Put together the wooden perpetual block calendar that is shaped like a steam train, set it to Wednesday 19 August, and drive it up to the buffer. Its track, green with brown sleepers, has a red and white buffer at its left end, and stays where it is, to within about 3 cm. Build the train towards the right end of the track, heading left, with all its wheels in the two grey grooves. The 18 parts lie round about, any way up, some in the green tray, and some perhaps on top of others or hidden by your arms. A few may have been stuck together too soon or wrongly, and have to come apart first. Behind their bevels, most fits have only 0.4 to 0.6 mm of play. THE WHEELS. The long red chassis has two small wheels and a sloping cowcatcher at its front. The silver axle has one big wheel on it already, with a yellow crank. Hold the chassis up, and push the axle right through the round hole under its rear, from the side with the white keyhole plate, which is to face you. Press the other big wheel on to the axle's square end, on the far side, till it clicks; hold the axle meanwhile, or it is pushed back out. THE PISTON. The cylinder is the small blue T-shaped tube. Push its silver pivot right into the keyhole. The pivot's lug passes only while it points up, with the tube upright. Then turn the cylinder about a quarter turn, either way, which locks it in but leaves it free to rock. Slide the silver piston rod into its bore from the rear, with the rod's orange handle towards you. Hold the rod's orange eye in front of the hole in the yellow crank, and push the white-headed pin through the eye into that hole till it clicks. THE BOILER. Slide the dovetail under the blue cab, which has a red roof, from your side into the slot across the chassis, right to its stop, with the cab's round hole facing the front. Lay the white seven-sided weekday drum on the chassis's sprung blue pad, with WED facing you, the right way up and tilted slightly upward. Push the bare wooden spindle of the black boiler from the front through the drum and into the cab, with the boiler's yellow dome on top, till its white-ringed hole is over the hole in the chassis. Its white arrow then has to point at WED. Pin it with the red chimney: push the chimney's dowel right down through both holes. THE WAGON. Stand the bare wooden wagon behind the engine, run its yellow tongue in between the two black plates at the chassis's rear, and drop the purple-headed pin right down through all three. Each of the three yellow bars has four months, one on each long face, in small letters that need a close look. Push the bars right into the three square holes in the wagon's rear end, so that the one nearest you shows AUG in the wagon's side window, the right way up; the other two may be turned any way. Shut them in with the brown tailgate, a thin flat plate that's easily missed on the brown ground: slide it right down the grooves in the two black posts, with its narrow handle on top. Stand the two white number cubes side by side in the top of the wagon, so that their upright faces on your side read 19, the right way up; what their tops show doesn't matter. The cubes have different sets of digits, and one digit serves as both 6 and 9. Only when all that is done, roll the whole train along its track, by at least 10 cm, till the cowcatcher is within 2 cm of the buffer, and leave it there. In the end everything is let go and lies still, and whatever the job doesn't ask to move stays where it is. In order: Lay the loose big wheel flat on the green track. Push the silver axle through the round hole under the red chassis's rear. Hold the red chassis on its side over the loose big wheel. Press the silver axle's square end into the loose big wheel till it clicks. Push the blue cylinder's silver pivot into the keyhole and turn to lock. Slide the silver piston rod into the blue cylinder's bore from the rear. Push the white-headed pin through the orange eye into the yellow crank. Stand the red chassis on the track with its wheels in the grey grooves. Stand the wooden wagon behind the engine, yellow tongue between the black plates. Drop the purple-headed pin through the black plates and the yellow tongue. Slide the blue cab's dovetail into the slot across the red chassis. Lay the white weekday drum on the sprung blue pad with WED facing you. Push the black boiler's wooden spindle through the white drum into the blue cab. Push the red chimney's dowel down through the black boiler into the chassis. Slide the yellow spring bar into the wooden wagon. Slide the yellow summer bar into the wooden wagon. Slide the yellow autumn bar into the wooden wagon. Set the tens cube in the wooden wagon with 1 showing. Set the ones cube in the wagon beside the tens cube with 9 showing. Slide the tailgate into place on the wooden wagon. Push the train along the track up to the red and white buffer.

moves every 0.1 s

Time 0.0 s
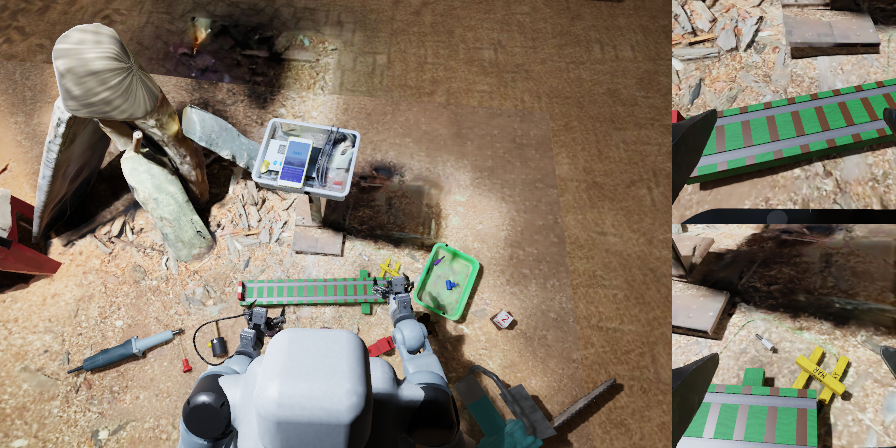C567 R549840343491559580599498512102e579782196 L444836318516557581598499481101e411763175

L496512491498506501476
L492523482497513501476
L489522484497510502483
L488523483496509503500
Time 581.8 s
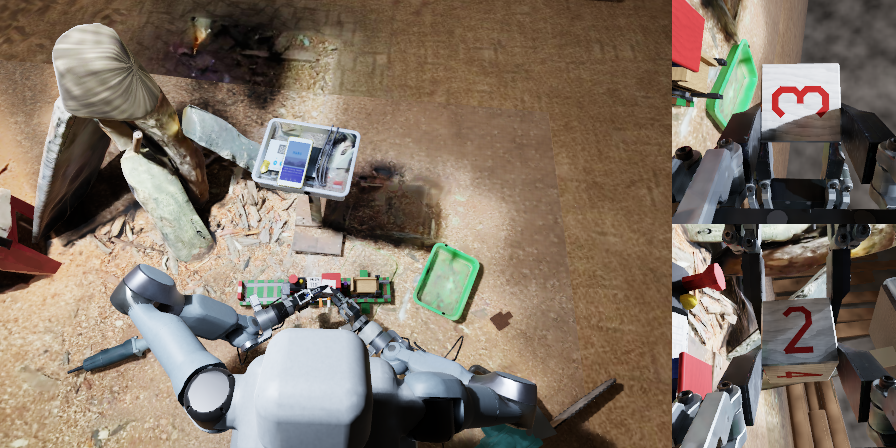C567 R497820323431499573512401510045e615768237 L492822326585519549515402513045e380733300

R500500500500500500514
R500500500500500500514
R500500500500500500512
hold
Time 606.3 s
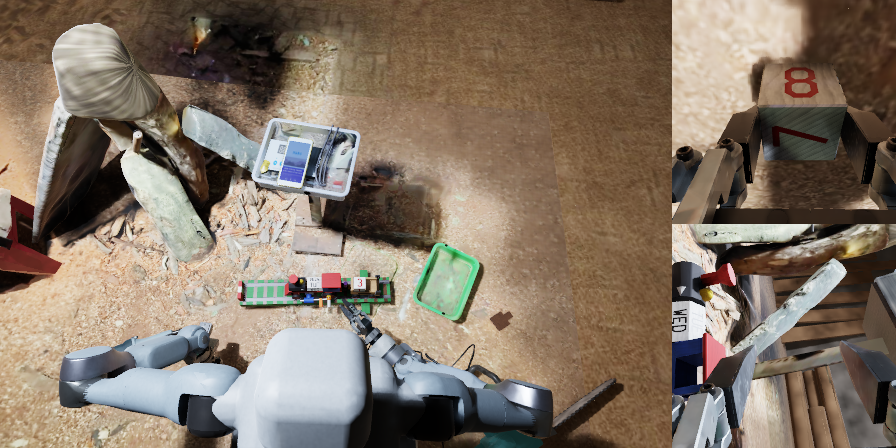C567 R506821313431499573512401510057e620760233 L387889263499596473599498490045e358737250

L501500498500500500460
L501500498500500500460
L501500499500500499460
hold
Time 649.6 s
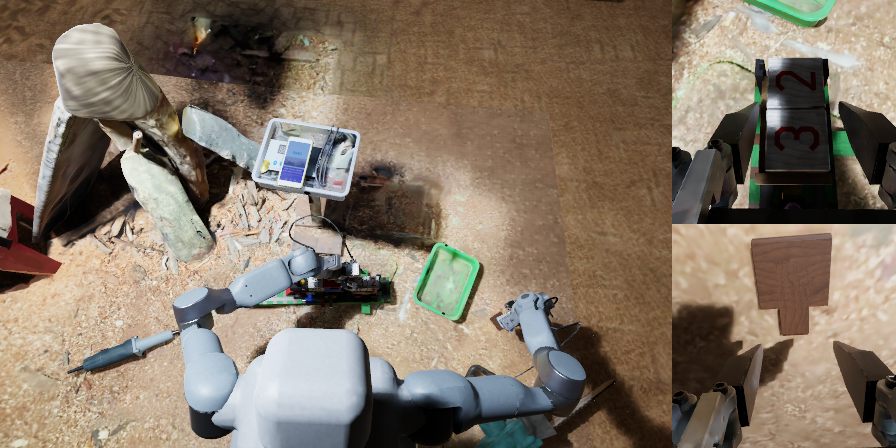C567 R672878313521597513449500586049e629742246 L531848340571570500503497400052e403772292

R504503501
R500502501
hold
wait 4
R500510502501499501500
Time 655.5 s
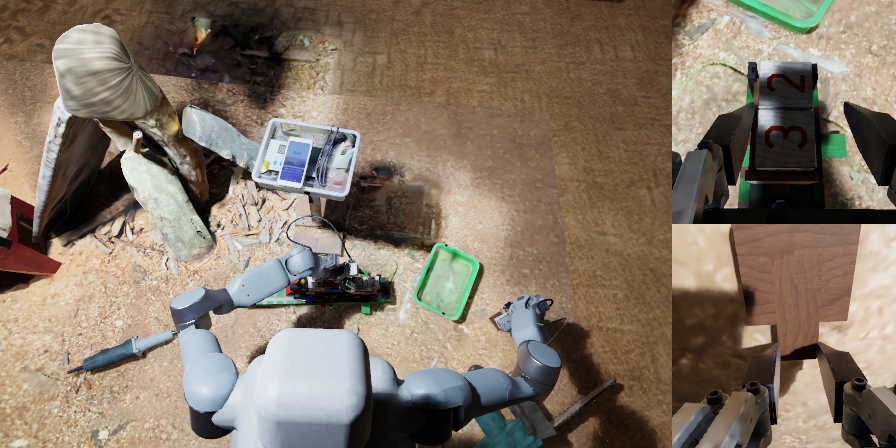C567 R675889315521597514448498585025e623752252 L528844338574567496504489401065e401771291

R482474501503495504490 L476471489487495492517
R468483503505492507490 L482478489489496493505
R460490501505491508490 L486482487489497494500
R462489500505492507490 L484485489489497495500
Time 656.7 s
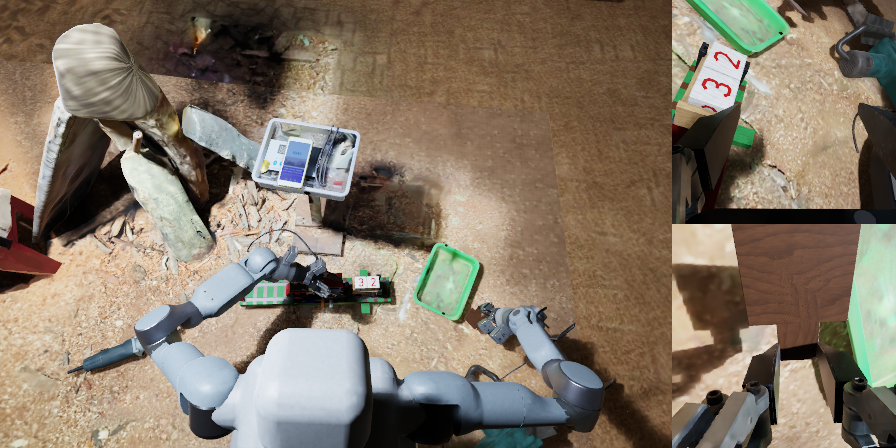C567 R640873317490593535431468564025e632731239 L509828329588544483510448415076e384767277

R471489499504493506490 L487491491491497495500e489493493
R464488499505492507490 L482493489490497495500
R477493498503495505490 L490495493493498496500
R477492498503495504490 L489497493493498497500
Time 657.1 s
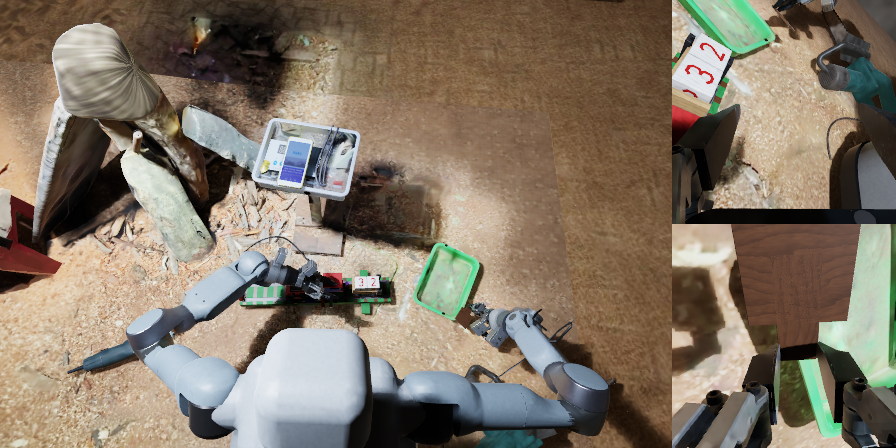C567 R629869318479590539428459556025e633728238 L504825325591536482510437423076e380765274

R471489499504493506490 L487494491491497495500
R464488500505492507490 L482495490489496495500
R477493499503495504490 L488498493493498497500
R478492499503494505490 L489499493493498496500
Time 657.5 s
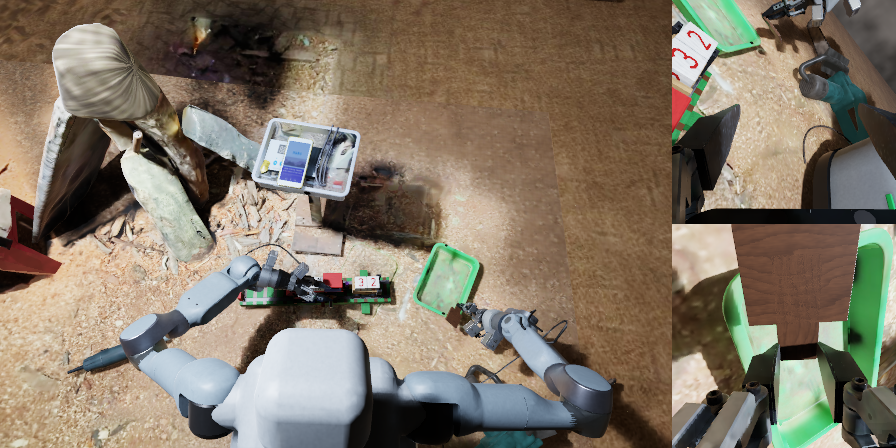C567 R617865318468585542427450546025e633726237 L499823322594528481508428431076e377764270

R472489500504493506490 L487497492491497495500
R466488499505492507490 L482501490489496495500
R476492499503495505490 L488500493493498497500
R478492499503495504490 L488503493493498497500e496497497
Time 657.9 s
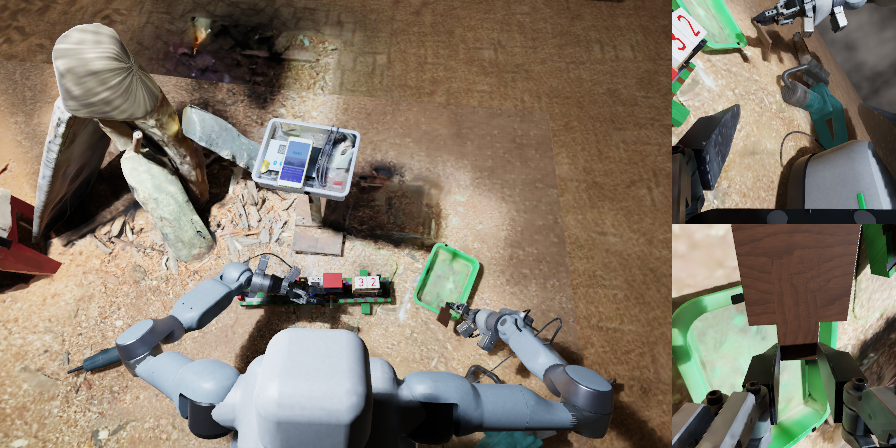C567 R606861319458579543428441536025e633726237 L493823320596520482506420441076e375763267

R472489500504493506490 L486502492491497495500
R465487500505492507490 L482508489489497495500
R477493499503495504490 L488506492492498496500
R475492500503495505490 L495505496497499499500
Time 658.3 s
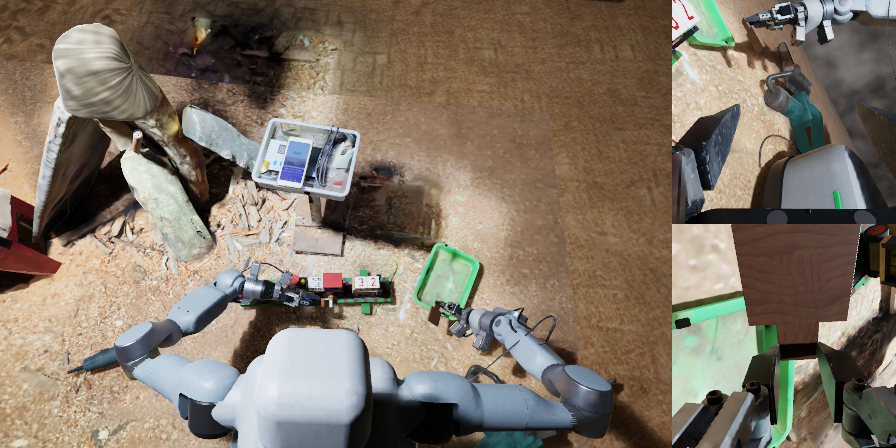C567 R595857319448573544429434526025e633726237 L488825317598513484503413450076e375763265

R470490500505493507490
R464488501505492508490
R477492500503495504490
R477491501504495504490
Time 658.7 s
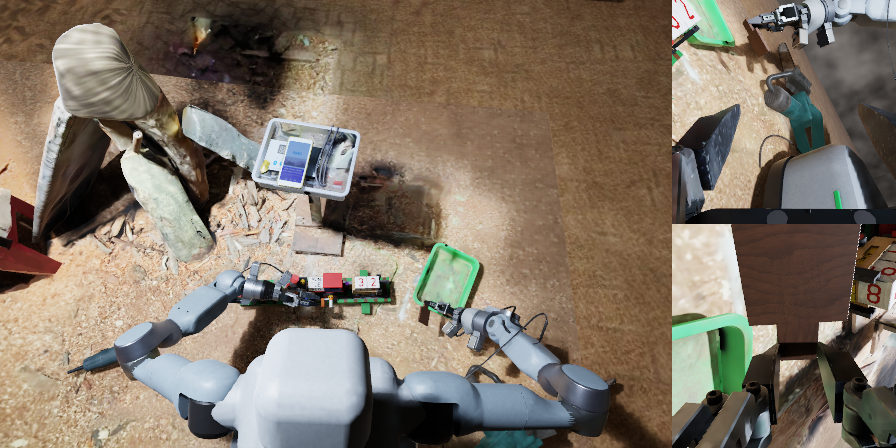C567 R584853319438566542433427516025e633728237 L488825317598513484503413450076e375763265

R470488502505493506490
R464487502505492508490
R476491502503495505490
R477491502504495505490e498510498 Le499496504
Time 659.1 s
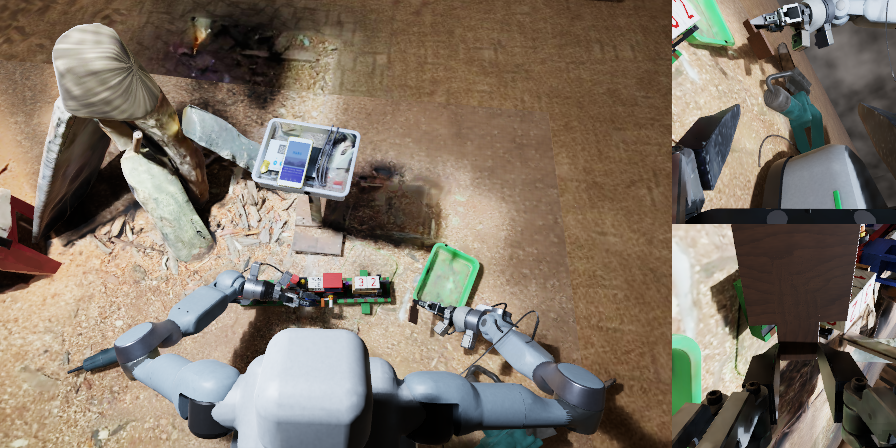C567 R572849319429558540438421505025e632731238 L488825317598512484503413450076e375763265

R471488502505493506490e497513498 Le498496505
R464487502505493508490
R478491502503495505490
R477491502504495505490
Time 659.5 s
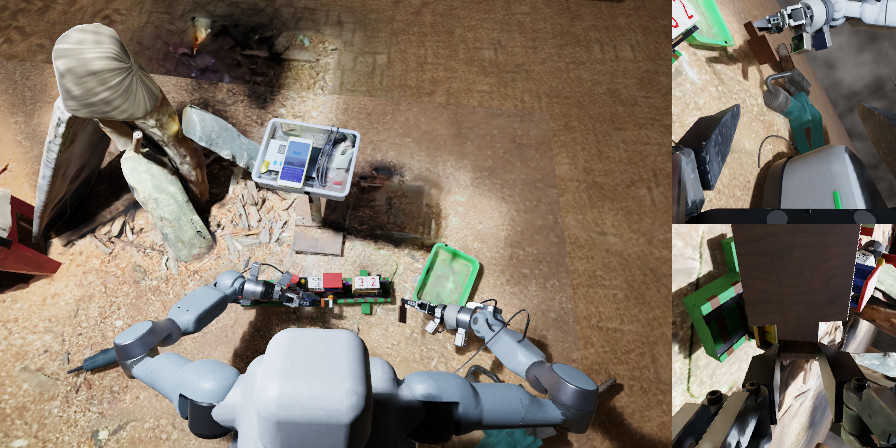C567 R561845319421550536445417495025e631736238 L488825317598512484503413450076e374762266

R472487504505494506490
R464486504506492507490
R477490503504495505490
R478490503504495505490
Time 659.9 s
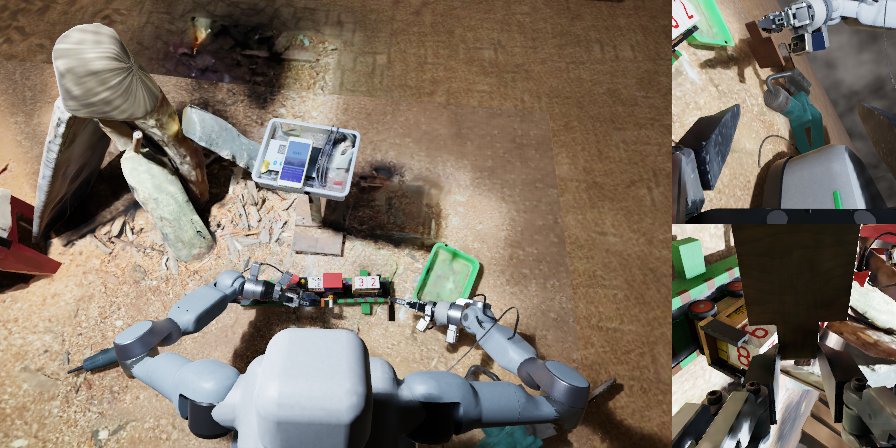C567 R550841320414541532453413485025e629741240 L488825317598512484503413450076e374762266

R473488502505493506490
R464485504506492508490
R478491503503496505490
R479492502503496504490
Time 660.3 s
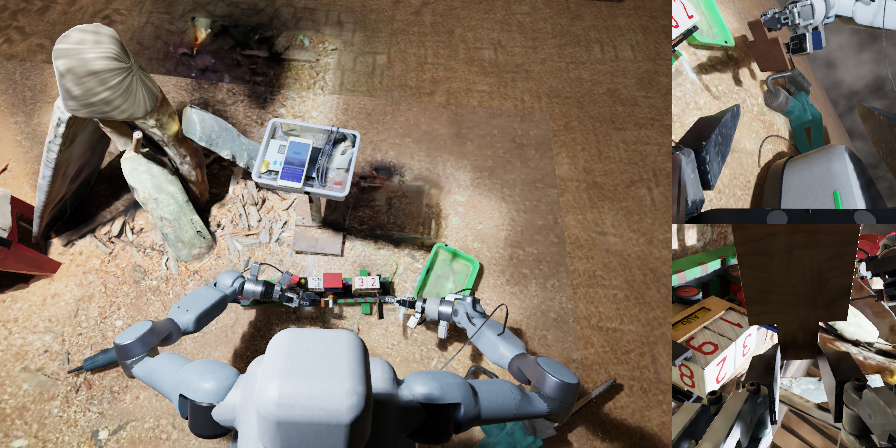C567 R539837321409532526462411476025e627747243 L488825317598512484503413450076e374762266

R472490500504493505490
R463486502505492508490
R477491503504495505490
R479492502504495504490
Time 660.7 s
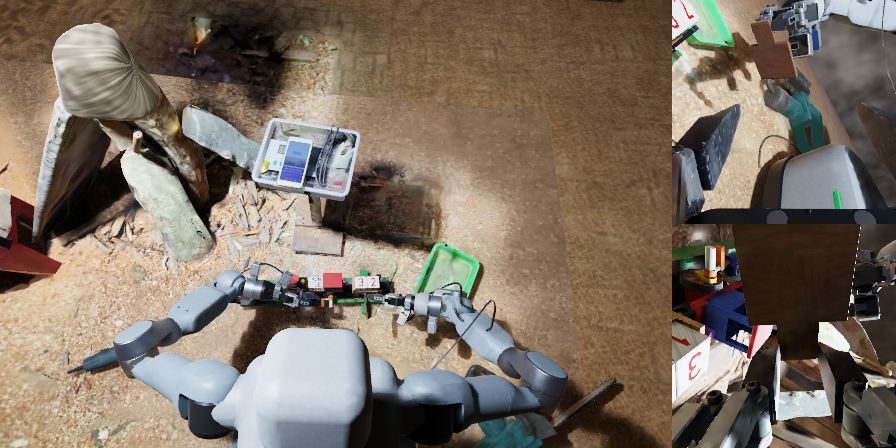C567 R527833321405523519471410467025e624753246 L488825317598512484503413450076e374762266

R473490502505493506490
R464486502505492508490
R478492503503496505490
R479492502504495504490 Le499496504
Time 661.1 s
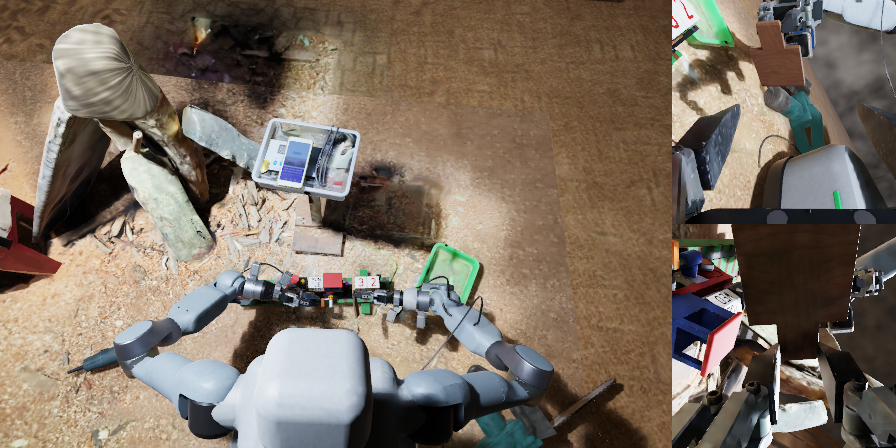C567 R516828321402514511482410460025e620759251 L488825317598512484503413450076e374762267

R473490501505493505490 Le499496504
R467486503505493507490
R478491503504495505490
R483494502503496504490
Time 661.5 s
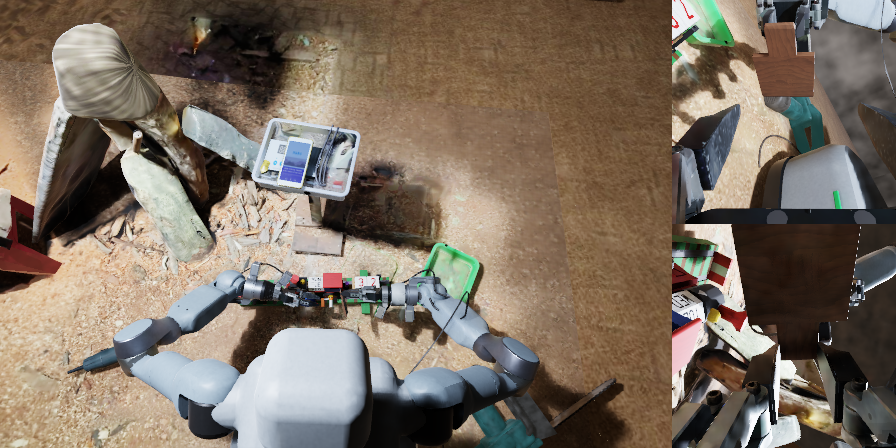C567 R506824321400507504492412454025e615764256 L488825317598512484503413450076e374761267

R484495502503496503490
R484494502503497503490
R487495502502497503490
R490496501502498502490
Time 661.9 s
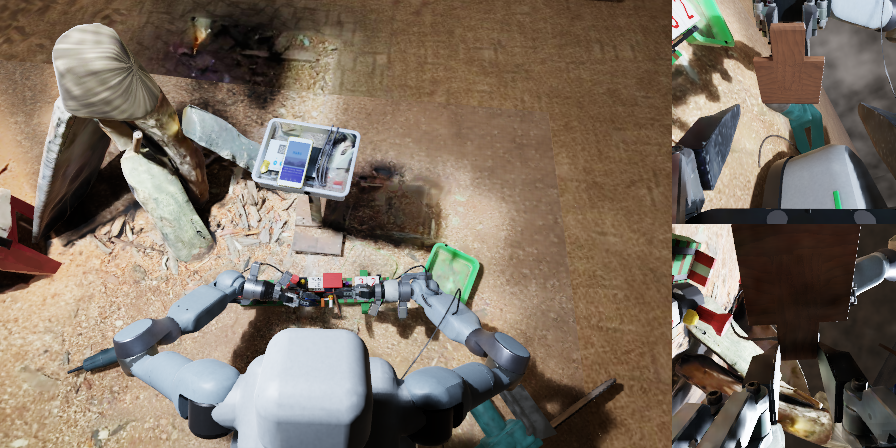C567 R500822322400502499499413450025e611767260 L488825317598512484503413450076e374761267

R492497501502498502490
R493498501
R493498501501499501490
R494498501501498501490
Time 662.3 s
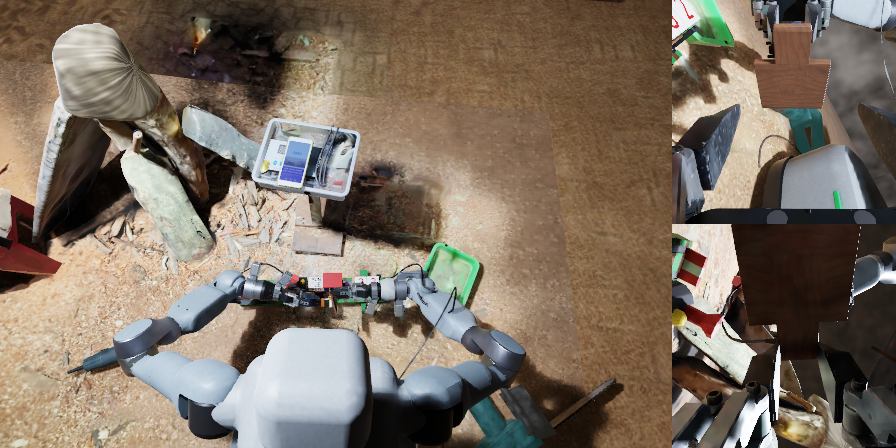C567 R497821322400500496502414449025e609769261 L488825317598512484503413450076e374761267

R493497501501498502490
R495498502
hold
hold
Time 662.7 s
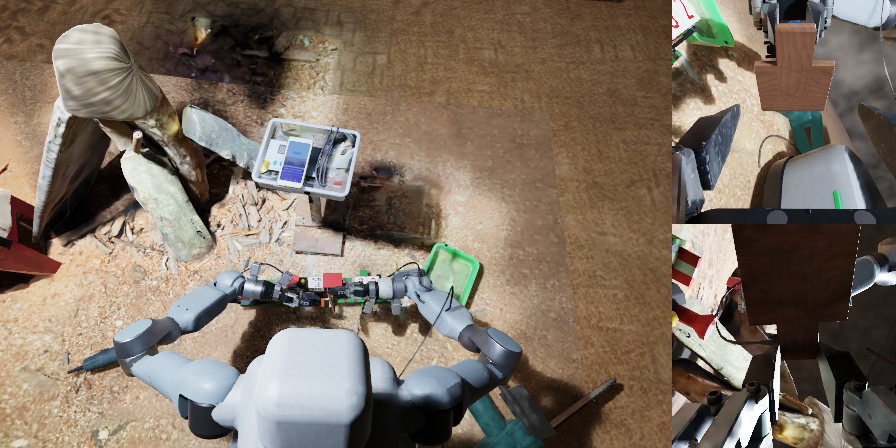C567 R495821322400498495504415448025e608770262 L488825317598512484503413450076e374761268

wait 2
L509502499
L516503499500501500500
L519502498
L515502498
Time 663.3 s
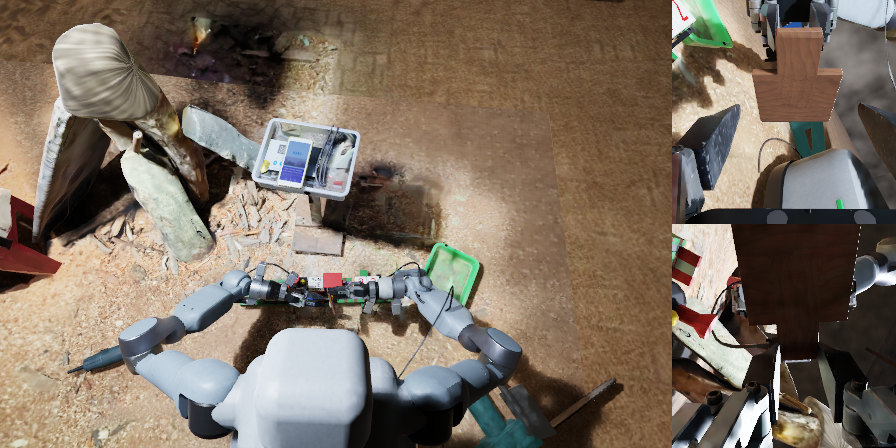C567 R495821322400498495504415448025e608770262 L493826317598512483502413450076e376763269

L511502498
L509502497
L509502497
L507502497
